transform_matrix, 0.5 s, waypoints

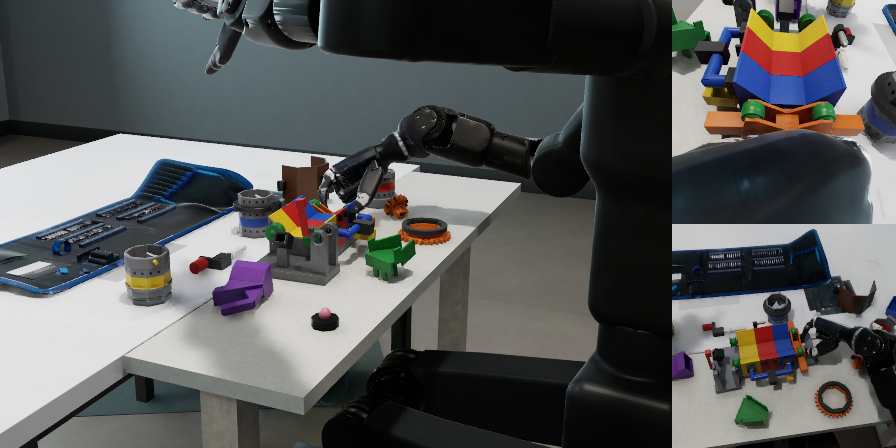R 513 -24 34, -8 78 -62, 98 18 9, 22, tips -33 89 167, -36 135 178, -33 94 115, -52 95 113, -70 99 108. L 525 274 344, 61 -28 -75, 51 -59 63, 86, tips 2 72 167, 4 172 177, 14 99 111, 32 102 111, 50 107 111. Camera -226 1169 466, 50 -81 -30, -85 -53 0
right matrix: -0.176 0.981 -0.085 0.513 0.605 0.175 0.777 -0.024 0.777 0.085 -0.624 0.034; gripper: 0.022; thumb: -0.033 0.089 0.167; index: -0.036 0.135 0.178; middle: -0.033 0.094 0.115; ring: -0.052 0.095 0.113; little: -0.070 0.099 0.108
left matrix: 0.611 0.508 0.606 0.525 0.762 -0.586 -0.277 0.274 0.215 0.631 -0.745 0.344; gripper: 0.086; thumb: 0.002 0.072 0.167; index: 0.004 0.172 0.177; middle: 0.014 0.099 0.111; ring: 0.032 0.102 0.111; little: 0.050 0.107 0.111

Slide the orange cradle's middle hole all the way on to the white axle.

right matrix: -0.167 0.984 -0.064 0.513 0.609 0.154 0.778 -0.021 0.776 0.091 -0.625 0.034; gripper: 0.027; thumb: -0.033 0.090 0.167; index: -0.036 0.134 0.178
left matrix: 0.612 0.508 0.607 0.525 0.762 -0.585 -0.278 0.274 0.214 0.632 -0.744 0.344
